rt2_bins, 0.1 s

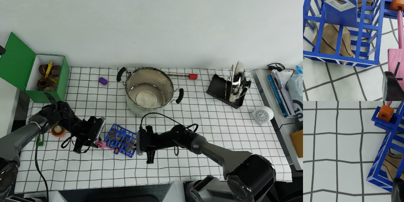R 184 -72 80, 5 60 -80, 100 -7 2, 9. L 210 87 90, -24 -47 -85, -92 39 5, 25. Camera -1 12 864, 44 -19 -88, -10 -98 16

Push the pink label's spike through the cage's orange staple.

0 128 128 128 128 128 128 235 127 126 128 128 128 128 255
